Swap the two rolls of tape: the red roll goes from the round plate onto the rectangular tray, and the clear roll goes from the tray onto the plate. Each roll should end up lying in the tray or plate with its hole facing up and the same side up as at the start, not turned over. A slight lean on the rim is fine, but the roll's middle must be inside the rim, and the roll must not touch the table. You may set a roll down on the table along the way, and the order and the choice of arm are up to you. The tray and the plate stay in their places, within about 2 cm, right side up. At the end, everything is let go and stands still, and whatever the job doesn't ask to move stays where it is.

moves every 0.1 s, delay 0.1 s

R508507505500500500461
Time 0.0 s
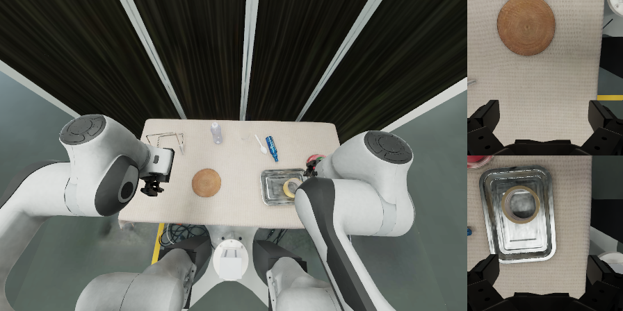C567 R564645278503600498496498400085e556559161 L437643287500600501495501400085e432559168

R515514510501500501461
R525523516500500501461
R532532519499500501477
R536537520498499501493
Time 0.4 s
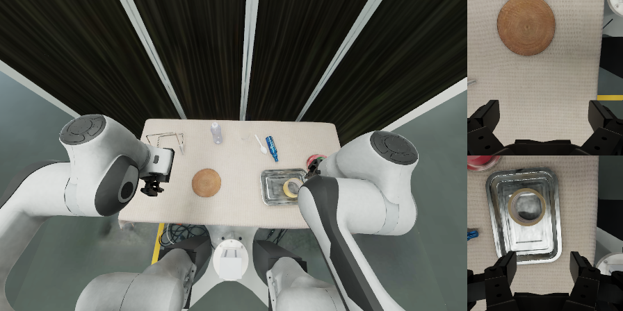C567 R567646281502600501495501400049e557558163 L437643287500600501495501400085e432559168

R538539521
R538539521
R538536522
R538534523
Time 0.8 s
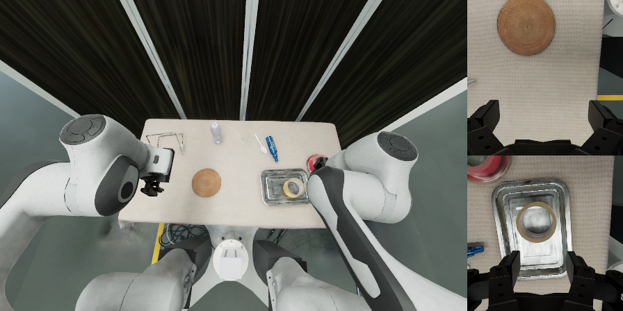C567 R577655286500600502495502400046e558554173 L437643287500600501495501400085e432559168

R538531525
R539530526
R540531526
R541532526498499499500
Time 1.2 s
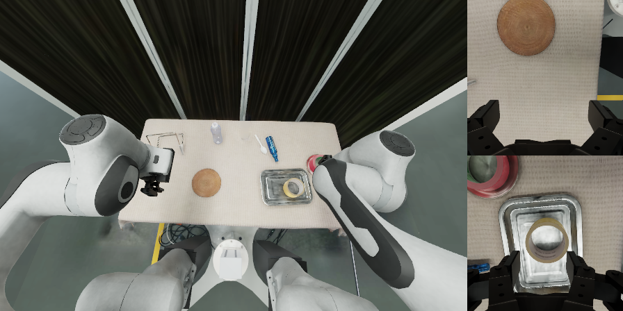C567 R587664293500600502495502400046e561551186 L437643287500600501495501400085e432559168

R541532526498499499500
R541532525497499499500
R539532525497499499500
R538533526
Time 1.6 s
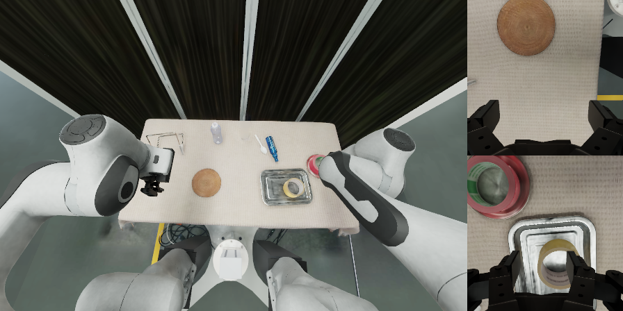C567 R597670298500600502495502400046e563551198 L437643287500600501495501400085e432559168

R536534527
R535537526
R534537525
R525530519
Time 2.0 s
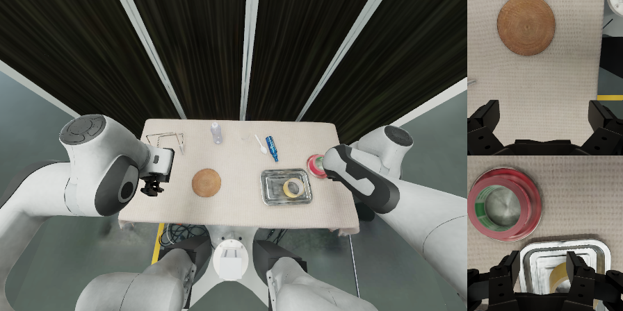C567 R608679305501600501496501400046e567553212 L437643287500600501495501400085e432559168

R522529517
R518527514
R516526513
R514523510
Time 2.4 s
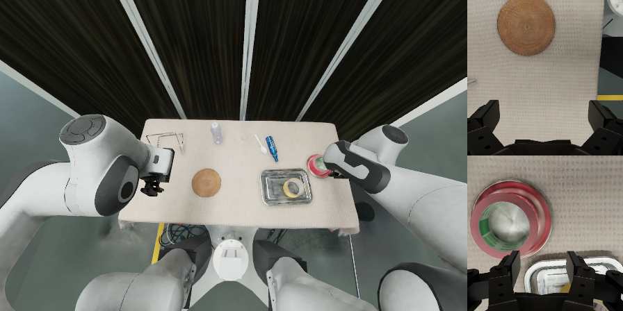C567 R612684308501600501496501400046e569555220 L437643287500600501495501400085e432559168

R512522508
R509520507
R507519506
R506518505
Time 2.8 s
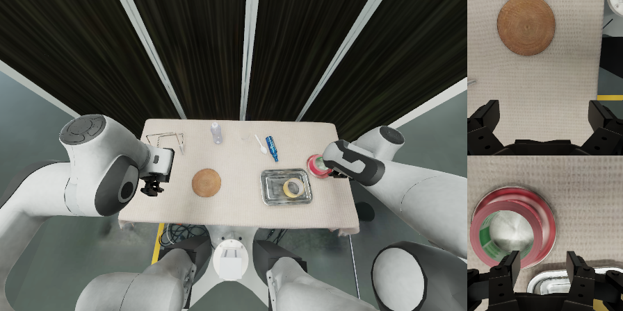C567 R615689310501600500496500400046e570557225 L437643287500600501495501400085e432559168

R506518504
R506517504
R506516504
R505514504
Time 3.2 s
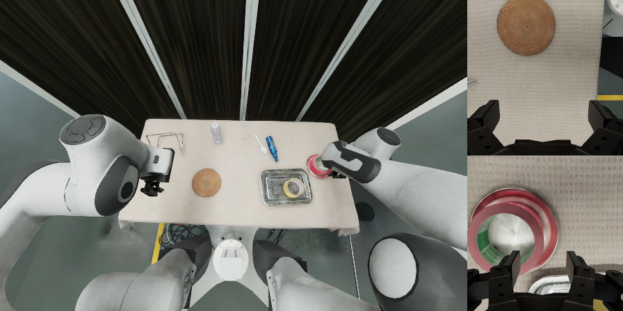C567 R616692310501600500496500400046e571558228 L437643287500600501495501400085e432559168

R504511504
R503509504
R503508503
R503508503
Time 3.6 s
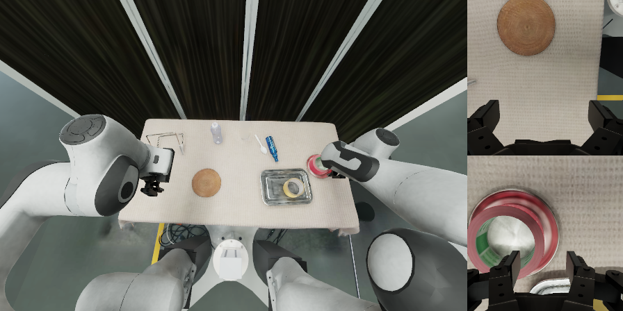C567 R616693310501600500496500400046e571559229 L437643287500600501495501400085e432559168

R503508503
R503508503
R502506502
R501503502
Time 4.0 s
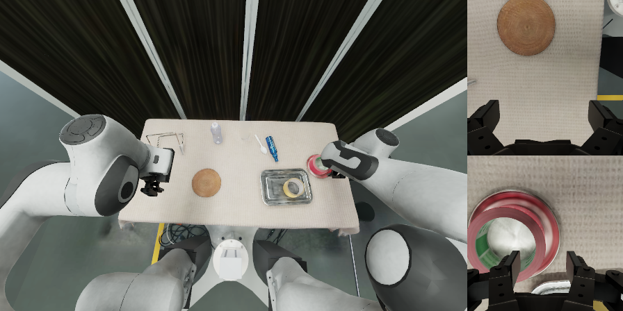C567 R617695311501600500496500400046e571559230 L437643287500600501495501400085e432559168

hold
hold
R499498499
R499498499
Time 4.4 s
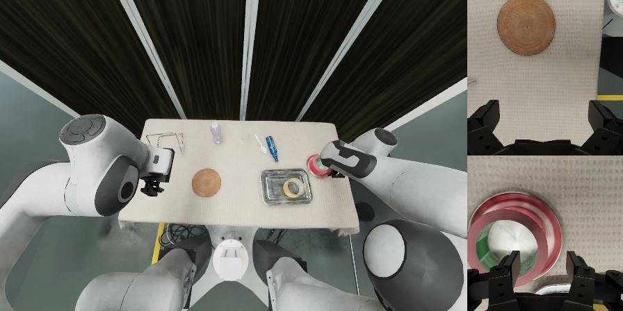C567 R617695311501600500496500400046e572560232 L437643287500600501495501400085e432559168

R499498498
R499498498
R499498498
R499498498
R499498498
R498509500
R498520501
R498520501
R499527500
R500529500
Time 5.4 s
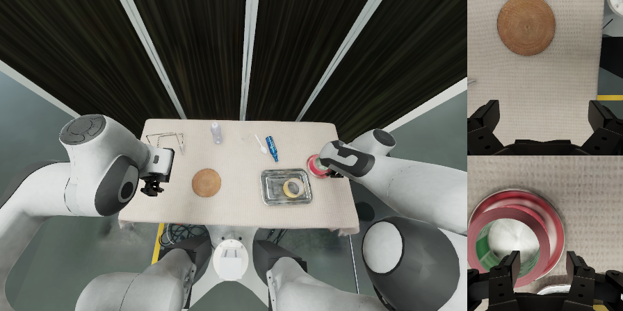C567 R616698312500600500496500400046e572561234 L437643287500600501495501400085e432559168

R501525500
R501523499
R502520500
R502518500
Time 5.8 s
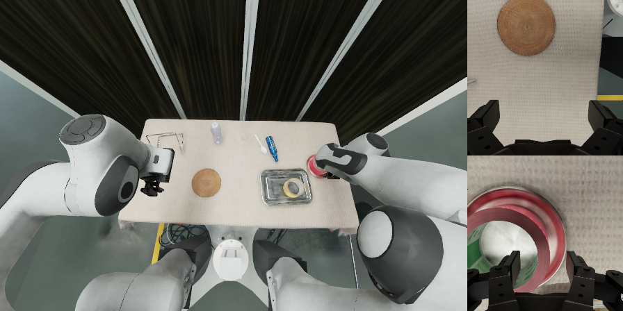C567 R616704312500600500496500400046e573563237 L437643287500600501495501400085e432559168

R502515501
R502514501
R501514501
R501515501
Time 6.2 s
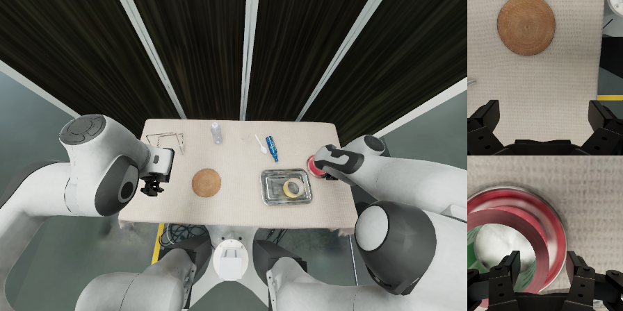C567 R616707312500600500496500400046e574564239 L437643287500600501495501400085e432559168

R502516501
R502514501
R502511501
R502508502
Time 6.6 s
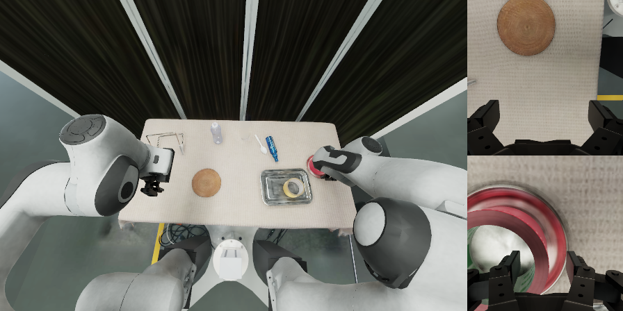C567 R616709311500600500496500400046e574565240 L437643287500600501495501400085e432559168

R502506502
R502505502
R502504502
R501502502
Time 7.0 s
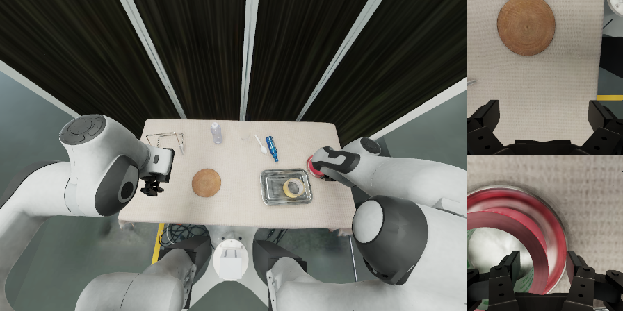C567 R616710311500600500496500400046e574566241 L437643287500600501495501400085e432559168

R501501502
R500500502
hold
hold
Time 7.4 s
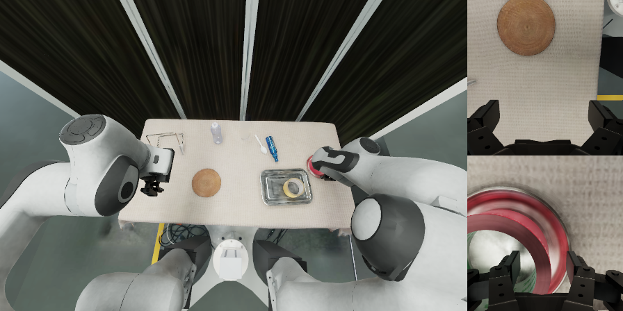C567 R617711312501600500496500400046e575567242 L437643287500600501495501400085e432559168

hold
hold
R500499499500500500460
R500499499500500500460
R500499499500500500460
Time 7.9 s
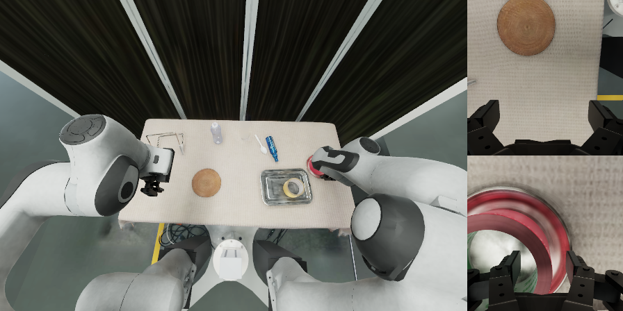C567 R617711312501600500496500400037e575567242 L437643287500600501495501400085e432559168

R500499499500500500470
R500500499500500500486
R499500499500500500486
R499500499500500500486
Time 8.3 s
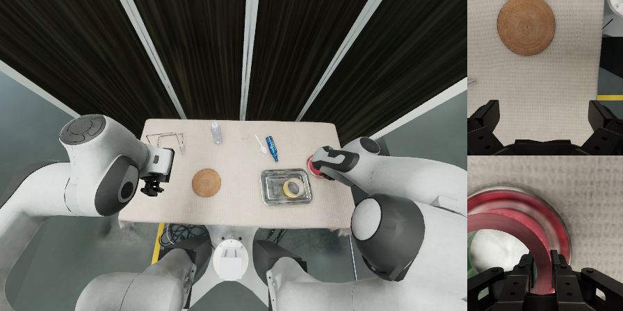C567 R617711312501600500496500400014e574566241 L437643287500600501495501400085e432559168

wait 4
R499487499
R498475499
R489459499
R480443498
R470442497
R463447493
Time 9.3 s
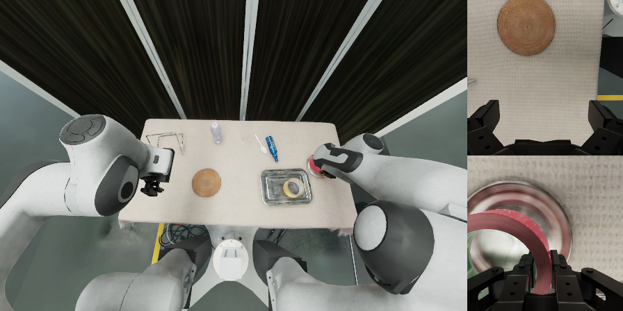C567 R613702314499600500497500400014e572563236 L437643287500600501495501400085e432559168

R458459487
R456470483
R455478480
R455482480
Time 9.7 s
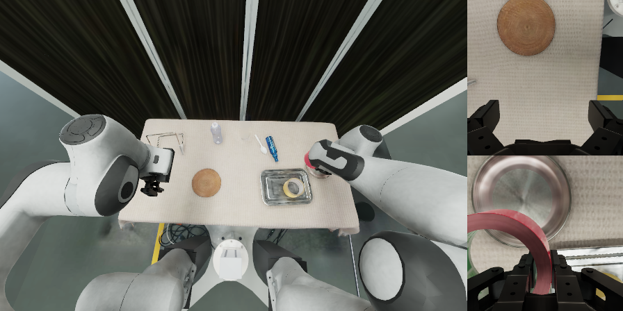C567 R602693314499600501497501400014e568558229 L437643287500600501495501400085e432559168

R455485479
R455486479
R456487478
R457489477
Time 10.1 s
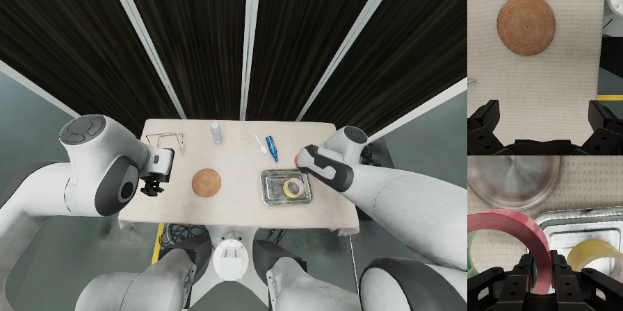C567 R588692311499600500497500400014e565556223 L437643287500600501495501400085e432559168

R458490475
R459492474
R460494474502501497490
R461495473502501497490
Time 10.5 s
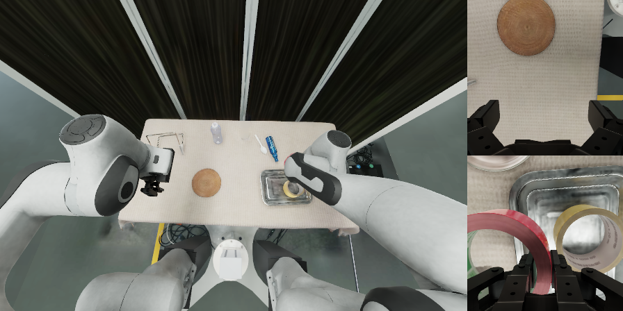C567 R574692306498600498497498400014e562554218 L437643287500600501495501400085e432559168

R462496472502501497490
R464497471502500497490
R476495477502500498490
R480495478503500498490
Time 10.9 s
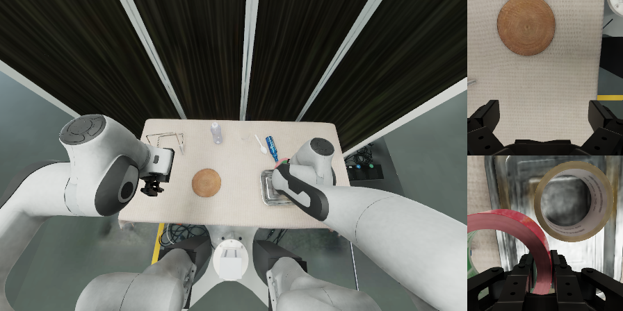C567 R562693300499600497497497400014e560553214 L437643287500600501495501400085e432559168

R484495481503501498490
R484495481503501498490
R485495483503501498490
R487494485503501498490
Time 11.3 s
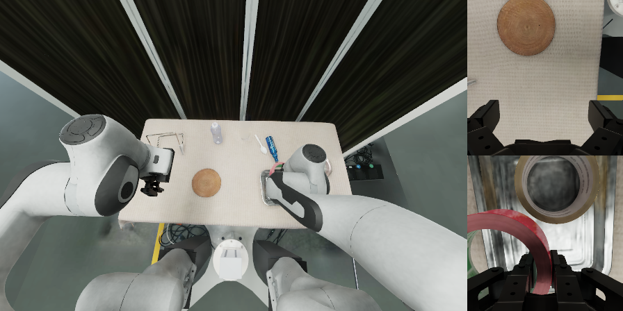C567 R556695295499600498497498400014e559552211 L437643287500600501495501400085e432559168

R489494487503501498490
R491494488503501498490
R492494489502501498490
R493494489502501498490
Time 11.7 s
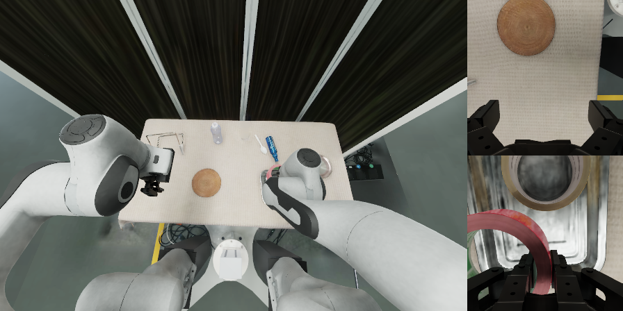C567 R553695292499600498497498400014e558552210 L437643287500600501495501400085e432559168

R493493490503501498490
R493493490503501498490
R495493492503501498490
R497492493503501498490
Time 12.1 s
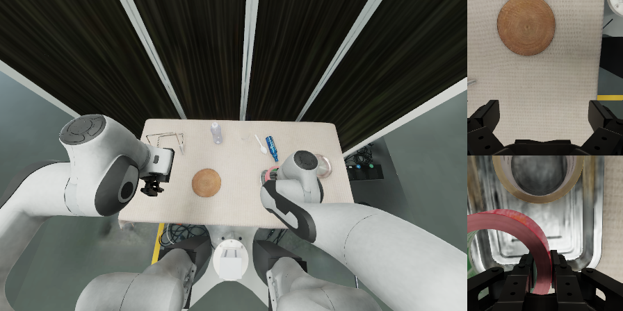C567 R551696290499600498497498400014e558552209 L437643287500600501495501400085e432559168

R499492495503501498490
R500492496503501498490
R500492496503501498490
R500492496503501498490
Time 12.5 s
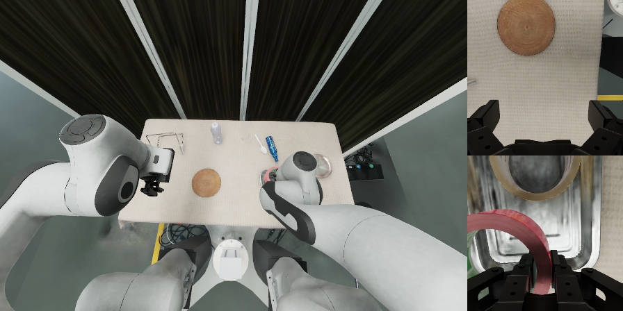C567 R550696290499600498497498400014e558552208 L437643287500600501495501400085e432559168

R500493496
R500494497
R501497498
hold
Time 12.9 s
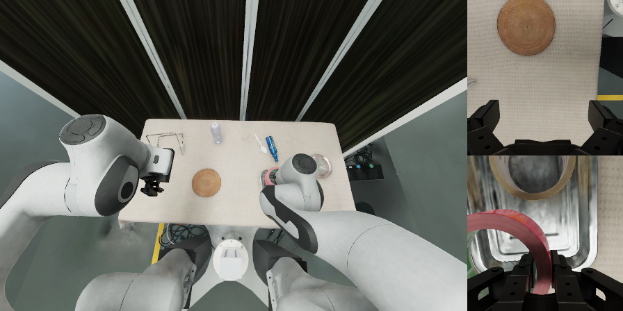C567 R550694289501600500496500400014e558551205 L437643287500600501495501400085e432559168

hold
R501502502
R501502502
R501502502
R501502502
R501502502
R501502502
R501502502
R501502502
R501514502
R501525501
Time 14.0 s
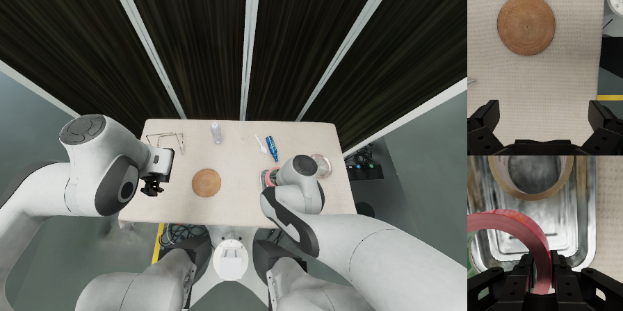C567 R550693289501600501496501400014e558551204 L437643287500600501495501400085e432559168

R501525501
R502530499
R503528498
R503522499
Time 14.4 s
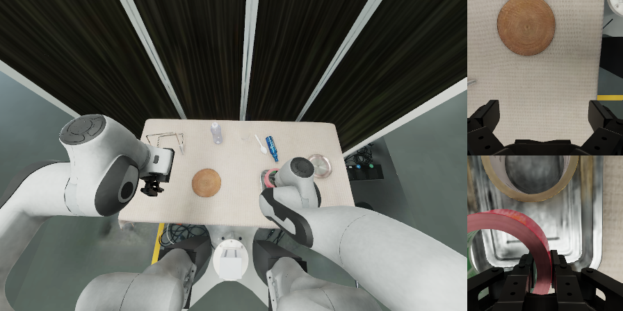C567 R550700289501600501496501400014e557552211 L437643287500600501495501400085e432559168

R504519499
R504516499
R504514500
R504511500
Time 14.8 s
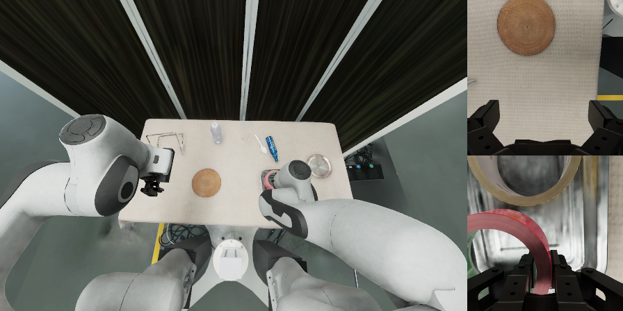C567 R551705288501600500496500400014e557554217 L437643287500600501495501400085e432559168

R504510499
R505510499
R505510499
R506511499
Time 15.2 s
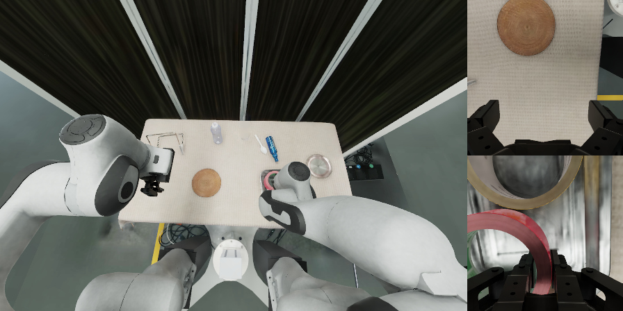C567 R551708288501600500495500400014e557554220 L437643287500600501495501400085e432559168

R505509499
R504506499
R503503500
R503501500
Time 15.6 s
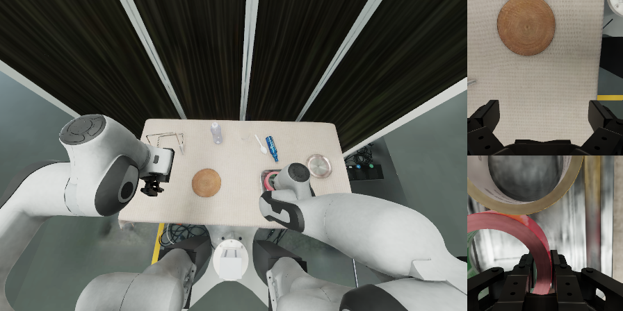C567 R552710288501600500495500400014e557555222 L437643287500600501495501400085e432559168

R502501500
R502501500
R502501500
R502501500
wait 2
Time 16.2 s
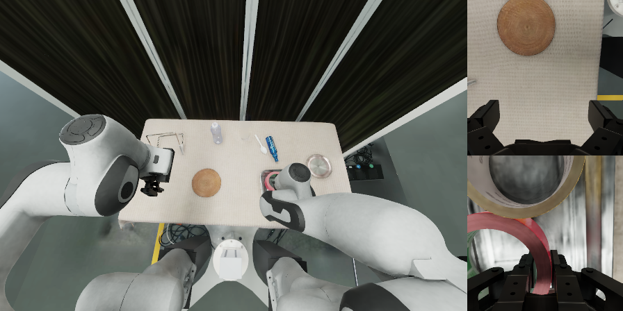C567 R553710288501600500496500400014e557555223 L437643287500600501495501400085e432559168

hold
hold
hold
hold
R499500500500500501532
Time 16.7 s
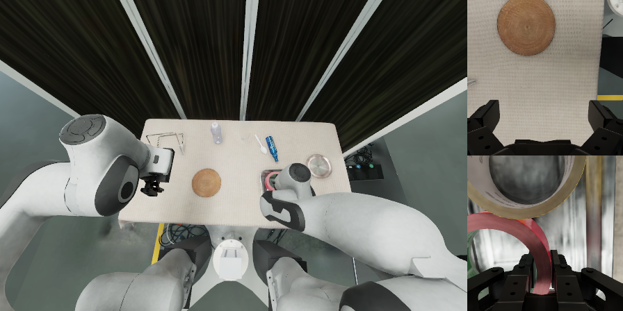C567 R553710288501600500496500400014e557555223 L437643287500600501495501400085e432559168

R499500500500500501532
R499500500500500501532
R499500500499501501522
R498500499499501500509
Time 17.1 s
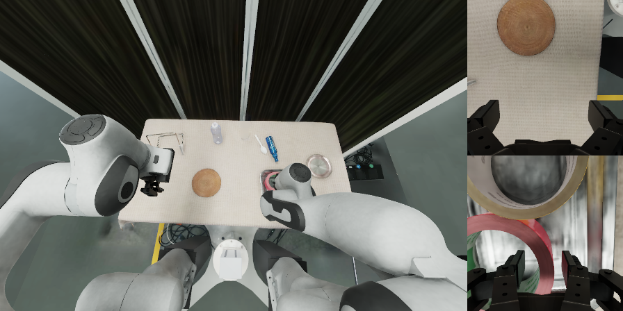C567 R553710288501600501497501400041e557555223 L437643287500600501495501400085e432559168

hold
hold
hold
hold
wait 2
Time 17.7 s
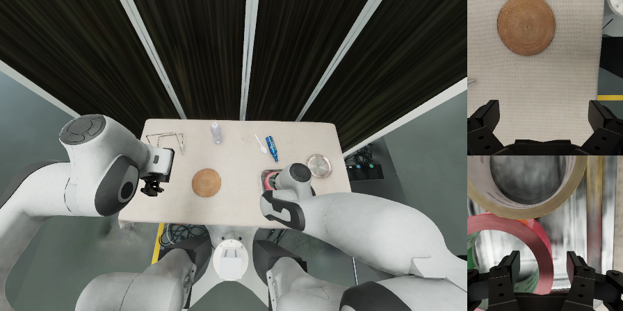C567 R553711288501600500497500400046e557555223 L437643287500600501495501400085e432559168

hold
R499489501
R500478501
R504461501
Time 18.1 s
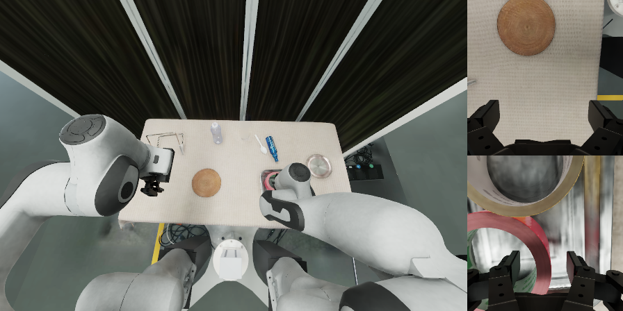C567 R552710287501600499496499400046e557555222 L437643287500600501495501400085e432559168

R507445500
R517444496
R526448492503500501500
R536462487
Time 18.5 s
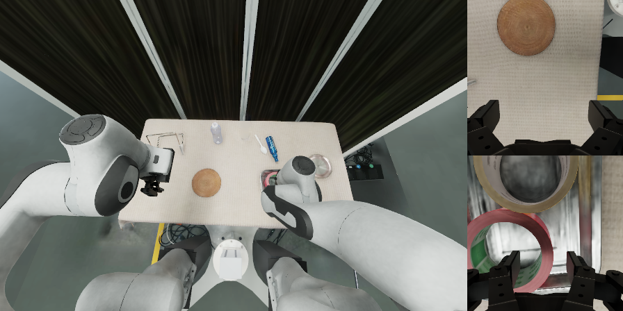C567 R554698289501600498495498400046e558552210 L437643287500600501495501400085e432559168

R542476483
R534487482
R531494482
R528496484
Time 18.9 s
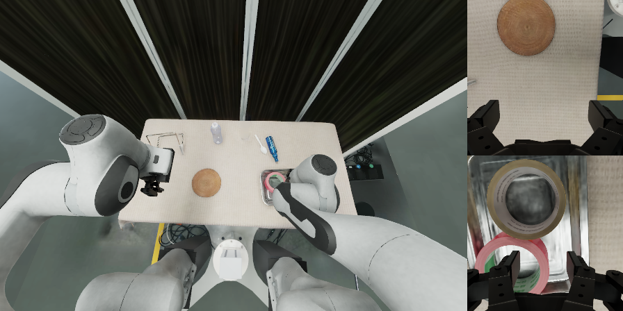C567 R563692287500600499494499400046e560551202 L437643287500600501495501400085e432559168

R527497485
R525496487501497499500
R522496488502497498500
R519495488502497498500
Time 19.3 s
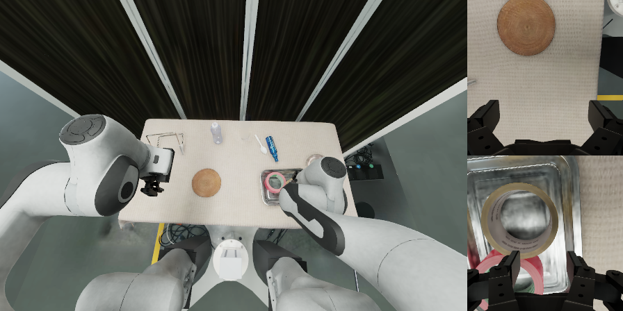C567 R569693285499600498494498400046e561551200 L437643287500600501495501400085e432559168

R517495488502497499500
R517495488502497499500
R517496488502497499500
R517496489502497499500
